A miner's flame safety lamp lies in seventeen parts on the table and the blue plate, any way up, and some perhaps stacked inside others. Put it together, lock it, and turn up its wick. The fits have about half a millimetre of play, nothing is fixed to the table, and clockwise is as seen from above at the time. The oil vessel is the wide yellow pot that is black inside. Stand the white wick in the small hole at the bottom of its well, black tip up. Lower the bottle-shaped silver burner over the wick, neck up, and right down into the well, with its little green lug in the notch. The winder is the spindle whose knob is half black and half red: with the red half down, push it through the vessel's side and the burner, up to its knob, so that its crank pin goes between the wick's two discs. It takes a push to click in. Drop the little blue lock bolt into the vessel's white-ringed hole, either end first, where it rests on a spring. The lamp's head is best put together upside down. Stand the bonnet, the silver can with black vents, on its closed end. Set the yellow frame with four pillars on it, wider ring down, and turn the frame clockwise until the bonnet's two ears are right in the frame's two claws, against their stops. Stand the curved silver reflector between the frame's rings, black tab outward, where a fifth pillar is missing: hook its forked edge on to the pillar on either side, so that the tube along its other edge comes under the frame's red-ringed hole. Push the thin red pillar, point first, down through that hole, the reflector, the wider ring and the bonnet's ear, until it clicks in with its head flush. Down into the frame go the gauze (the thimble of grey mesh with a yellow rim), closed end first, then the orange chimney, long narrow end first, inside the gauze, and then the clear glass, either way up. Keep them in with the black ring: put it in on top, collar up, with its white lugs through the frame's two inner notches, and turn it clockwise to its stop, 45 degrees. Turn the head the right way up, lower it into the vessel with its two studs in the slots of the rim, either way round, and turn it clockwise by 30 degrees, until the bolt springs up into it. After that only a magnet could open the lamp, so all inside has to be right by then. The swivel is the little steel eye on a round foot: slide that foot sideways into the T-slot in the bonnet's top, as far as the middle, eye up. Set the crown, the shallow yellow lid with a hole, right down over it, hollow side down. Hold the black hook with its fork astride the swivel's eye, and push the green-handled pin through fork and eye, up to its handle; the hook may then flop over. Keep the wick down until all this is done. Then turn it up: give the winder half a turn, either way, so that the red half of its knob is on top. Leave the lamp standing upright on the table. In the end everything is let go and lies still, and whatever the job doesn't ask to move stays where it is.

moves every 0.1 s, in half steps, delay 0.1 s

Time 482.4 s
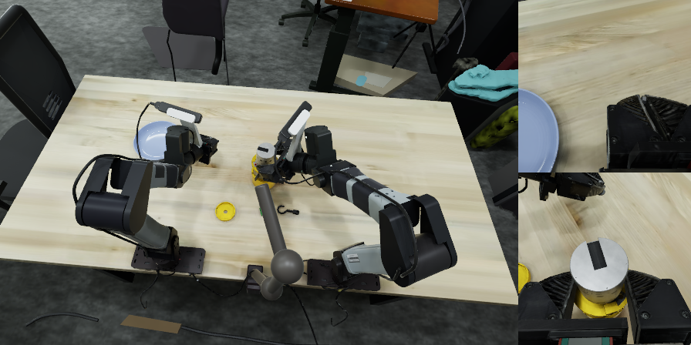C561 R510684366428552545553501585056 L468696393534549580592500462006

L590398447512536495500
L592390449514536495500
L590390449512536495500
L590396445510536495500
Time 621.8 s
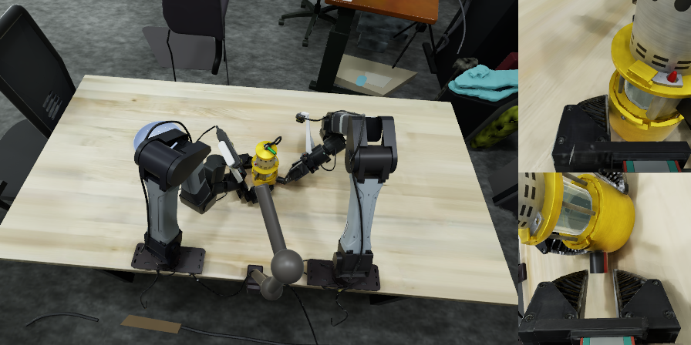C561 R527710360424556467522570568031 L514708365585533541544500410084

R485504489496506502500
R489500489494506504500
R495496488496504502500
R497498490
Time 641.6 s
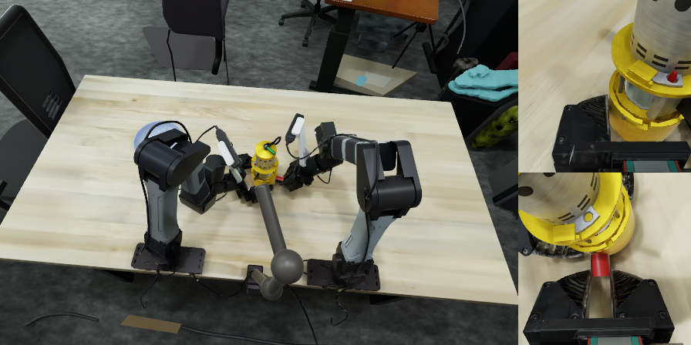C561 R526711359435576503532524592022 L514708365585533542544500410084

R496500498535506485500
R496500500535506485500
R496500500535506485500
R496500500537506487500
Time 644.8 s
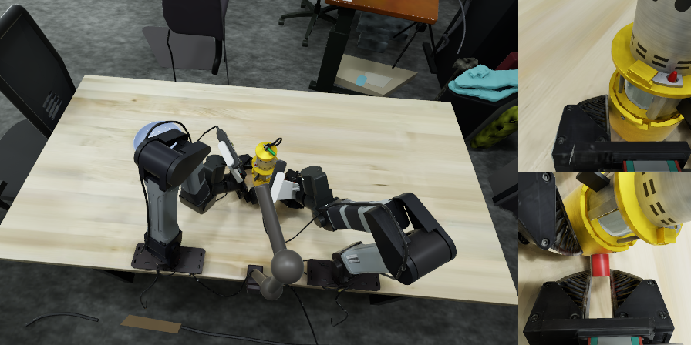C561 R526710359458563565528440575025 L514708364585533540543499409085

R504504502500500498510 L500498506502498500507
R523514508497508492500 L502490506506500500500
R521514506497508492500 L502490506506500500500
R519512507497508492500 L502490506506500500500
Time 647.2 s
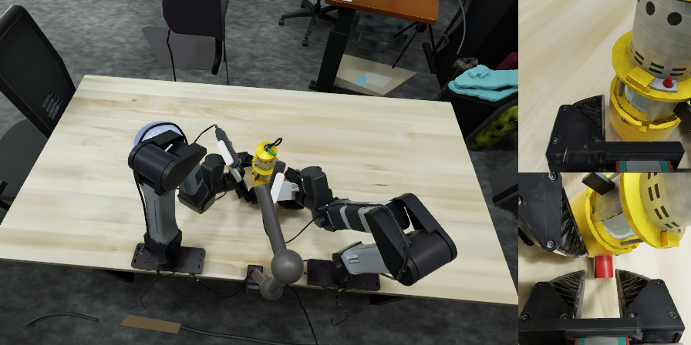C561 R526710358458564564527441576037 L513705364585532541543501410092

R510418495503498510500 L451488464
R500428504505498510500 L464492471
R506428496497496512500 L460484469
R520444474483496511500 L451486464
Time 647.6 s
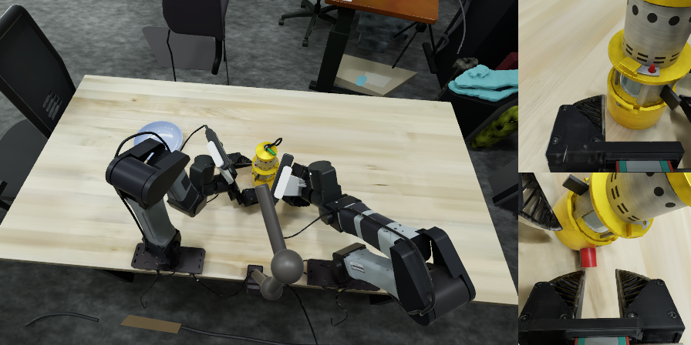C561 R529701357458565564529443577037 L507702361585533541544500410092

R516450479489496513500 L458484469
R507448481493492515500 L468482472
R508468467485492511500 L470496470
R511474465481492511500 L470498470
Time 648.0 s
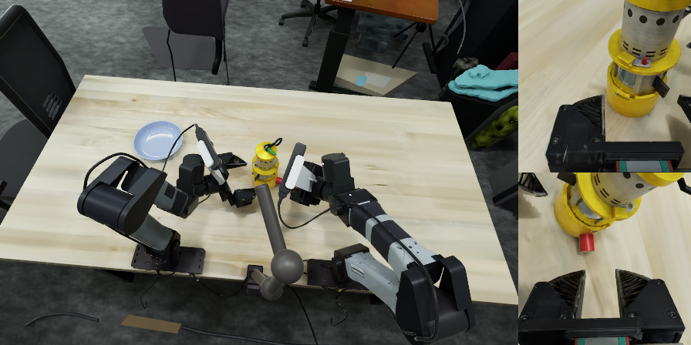C561 R535696353457571556533454583037 L501697358585533542544500410092

R504468474489492511500 L476498476
R497472484495492510500 L482506477
R491480489501492508500 L483506481
R490486495502492506500 L483506483
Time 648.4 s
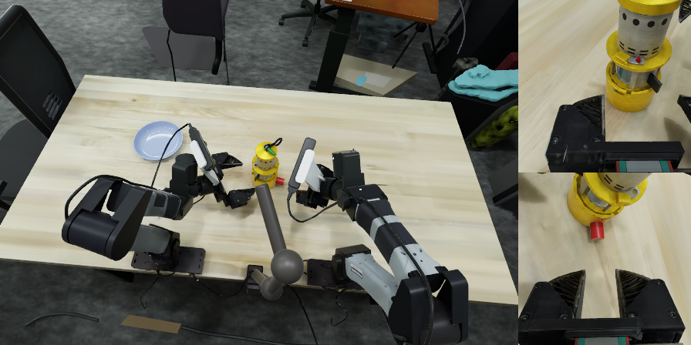C561 R537694349454574549534463587037 L498695356585532542544501410092

R492490495502494504500 L483502487
R492490495502496504500 L483500491
R494492494 L483498493
R494492496 L486494495
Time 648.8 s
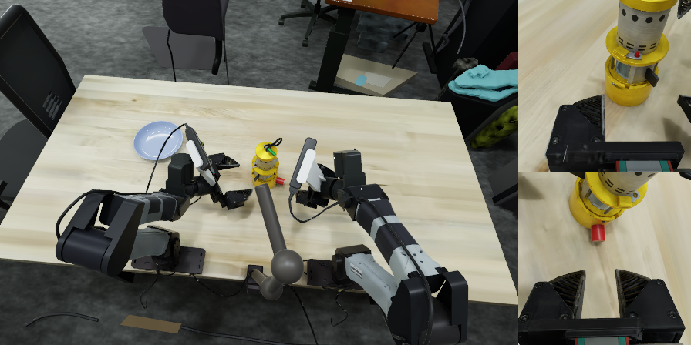C561 R537693349453573549533463587037 L496694355585534541544499410092

R496496496 L492492499
L496494500
L498496502
L498498504
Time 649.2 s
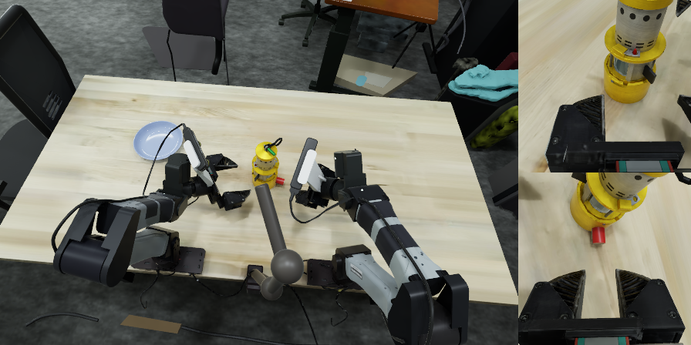C561 R536692348451572549533463587037 L495693354585534541543499410092

L496498504
L496498504
L498498504
hold
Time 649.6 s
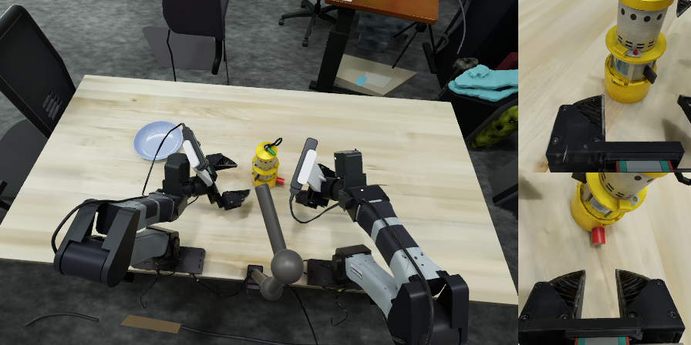C561 R536692348451572549533463587037 L494693354585533541543500410092

hold
hold
hold
L500504500
hold
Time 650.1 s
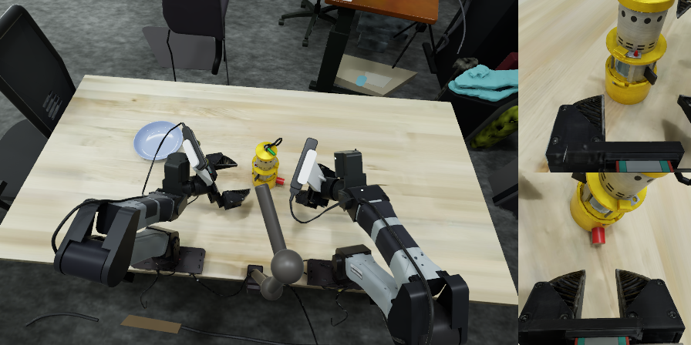C561 R536692348451572549533463587037 L495693355585533541543500410093

hold
hold
hold
hold
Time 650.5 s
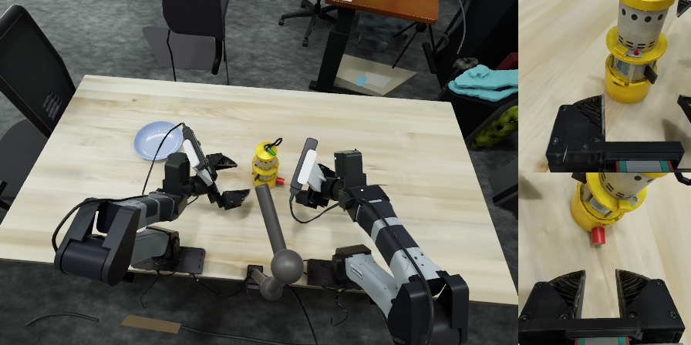C561 R536692348451572549533463587037 L495693354585534540543499410093

hold
hold
hold
hold
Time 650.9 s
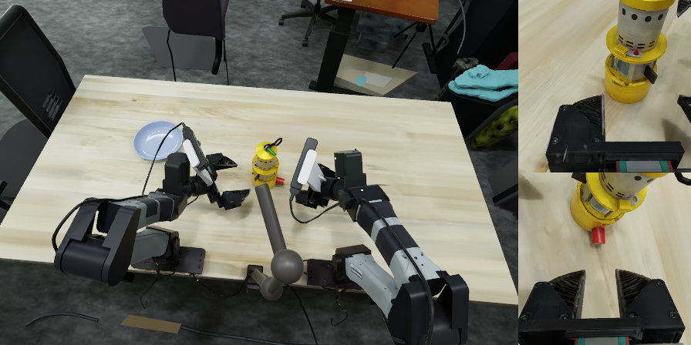C561 R536692348451572549533463587037 L494693354585534540543499410093

hold
hold
hold
hold
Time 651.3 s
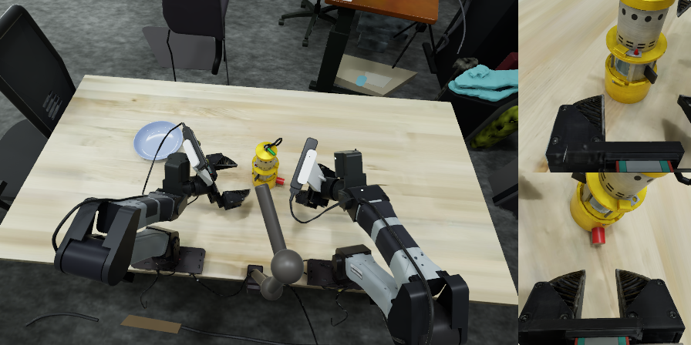C561 R536692348451572549533463587037 L494693354585534540543499410093

hold
hold
hold
hold
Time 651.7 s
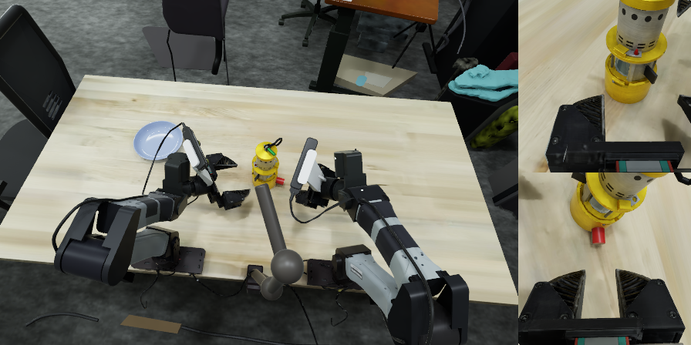C561 R536692348451572549533463587037 L494693354585534540543499410093

done
